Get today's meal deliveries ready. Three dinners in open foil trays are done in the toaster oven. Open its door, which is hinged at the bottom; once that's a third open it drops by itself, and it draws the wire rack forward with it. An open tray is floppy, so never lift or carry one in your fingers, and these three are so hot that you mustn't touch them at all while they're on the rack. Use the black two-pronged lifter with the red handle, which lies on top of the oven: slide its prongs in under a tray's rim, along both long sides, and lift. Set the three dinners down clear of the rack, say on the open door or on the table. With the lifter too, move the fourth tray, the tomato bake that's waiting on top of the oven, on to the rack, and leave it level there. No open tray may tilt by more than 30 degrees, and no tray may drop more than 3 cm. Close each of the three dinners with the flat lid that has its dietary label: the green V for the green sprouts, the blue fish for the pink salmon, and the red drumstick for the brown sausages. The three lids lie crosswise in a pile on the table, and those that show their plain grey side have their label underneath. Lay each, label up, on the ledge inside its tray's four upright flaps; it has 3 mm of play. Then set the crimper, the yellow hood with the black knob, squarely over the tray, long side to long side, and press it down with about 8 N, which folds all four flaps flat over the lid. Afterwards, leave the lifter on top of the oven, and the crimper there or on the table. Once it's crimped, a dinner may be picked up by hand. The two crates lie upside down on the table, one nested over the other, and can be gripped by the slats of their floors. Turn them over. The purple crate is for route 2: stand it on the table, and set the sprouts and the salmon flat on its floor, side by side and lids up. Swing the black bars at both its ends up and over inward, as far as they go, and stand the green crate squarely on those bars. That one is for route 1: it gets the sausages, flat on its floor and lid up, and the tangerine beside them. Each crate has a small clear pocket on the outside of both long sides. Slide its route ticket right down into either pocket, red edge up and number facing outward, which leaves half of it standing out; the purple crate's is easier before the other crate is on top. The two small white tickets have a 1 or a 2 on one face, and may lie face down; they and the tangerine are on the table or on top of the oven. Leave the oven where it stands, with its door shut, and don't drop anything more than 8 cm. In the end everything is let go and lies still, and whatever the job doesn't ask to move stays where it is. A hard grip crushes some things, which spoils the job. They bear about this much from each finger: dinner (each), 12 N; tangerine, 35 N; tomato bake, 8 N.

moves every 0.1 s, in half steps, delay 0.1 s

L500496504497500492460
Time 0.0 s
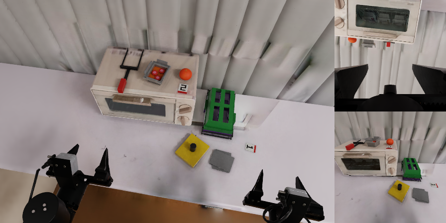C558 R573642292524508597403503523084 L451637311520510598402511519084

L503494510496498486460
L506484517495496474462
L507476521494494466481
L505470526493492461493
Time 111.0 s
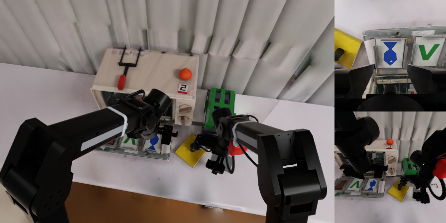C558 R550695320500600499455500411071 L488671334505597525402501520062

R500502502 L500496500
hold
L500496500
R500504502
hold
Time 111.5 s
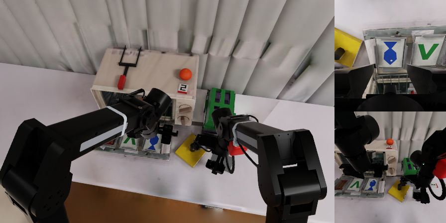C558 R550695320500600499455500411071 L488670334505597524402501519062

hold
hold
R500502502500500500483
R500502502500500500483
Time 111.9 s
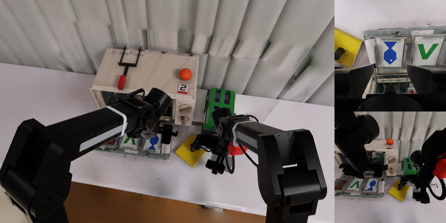C558 R550695321500600500455500411068 L488670334505597524402501519062

R498502496498500500490
R498502496498500500495
R498502496498500500495
R498502496498500500495
R500502496498500500505
hold
hold
R498502496
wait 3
R500480498 L506496497499500492512
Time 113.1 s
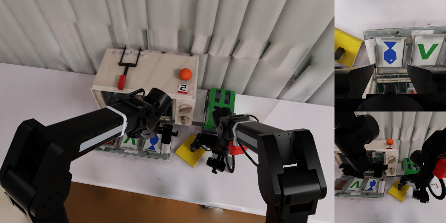C558 R550695321500600500455500411059 L488670334505597525402501519062

R498458498498502502500 L509492495496502484512
R491442509501512512500 L521486489492502471507
R485436524506522519500 L527482487490502463500
R485446526507530525500 L533478486489504457500
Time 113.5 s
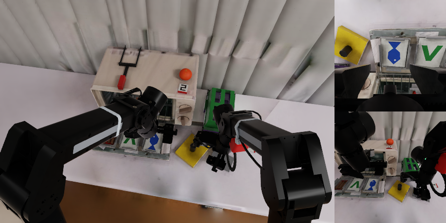C558 R548689321496600499451497413059 L490668332516596522403512519074

R483456526507532527500 L535476486489504455500
R481460528507532527500 L534476484489504455500
R480460533509532527500 L536474484489504455500
R480458535510532529500 L535474486491504455500
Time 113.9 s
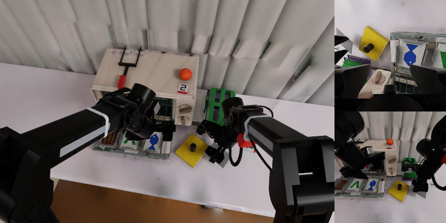C558 R545683324479598503436489424059 L496664329541590515410539518074

R482456534510532529500 L535474486490504453500
R483456530508530531500 L535472486490504453500
R483454530508530531500 L537470486490504453500
R483456526504528532500 L535468486491506455500
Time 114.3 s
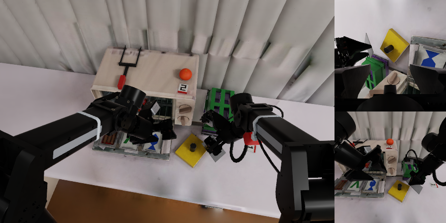C558 R541678328462592511425477437059 L502660326565576508424563515074

R483454526504528534500 L533468486491506455500
R485454524504526534500 L533468486490504453500
R485452524504524534500 L533468486490504453500
R485450522502522536500 L533466486490504453500
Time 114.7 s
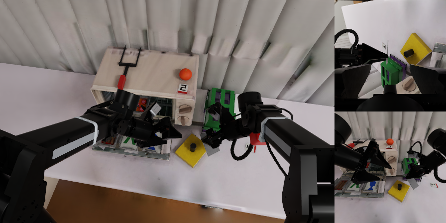C558 R537671331446582519422460451059 L508655323583556502444582511074

R484450520500522536500 L531466486490504453500
R486450518501522538500 L531466486490504453500
R488448516501520538500 L531464486492504453500
R488448514499518538500 L531462486492506453500
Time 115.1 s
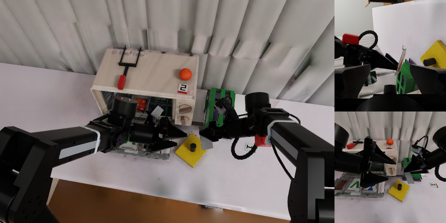C558 R533665332431568525428441464059 L513651320595531499469595504074

R489446509498516536500 L528460485493506455500
R489446505497514539500 L520464485495506462500
R490446503497512539500 L517468488496504468500
R490448499497510539500 L507478491500504482500
